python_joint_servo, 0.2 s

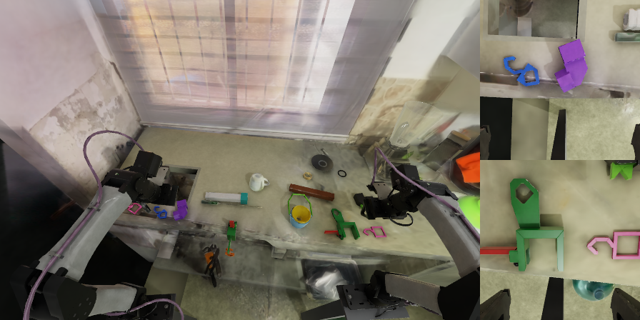R joints -11 70 60 -67 -3 -8, 235 -429 171, 23 1 -97, -3 -100 -2, 63. L joints -15 81 77 -65 -5 -7, 309 329 222, 37 0 -93, -12 -99 -4, 87. Camera -79 64 875, 64 -3 -77, -4 -100 0
right.servo_j([-0.191, 1.227, 1.052, -1.170, -0.053, -0.146])
right.gripper.move(0.063)
left.servo_j([-0.261, 1.414, 1.351, -1.135, -0.094, -0.117])
left.gripper.move(0.087)

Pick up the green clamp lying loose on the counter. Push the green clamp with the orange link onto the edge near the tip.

right.servo_j([-0.169, 1.196, 0.821, -1.008, -0.023, -0.097])
right.gripper.move(0.038)
left.servo_j([-0.526, 1.467, 1.234, -0.938, -0.269, -0.402])
left.gripper.move(0.078)
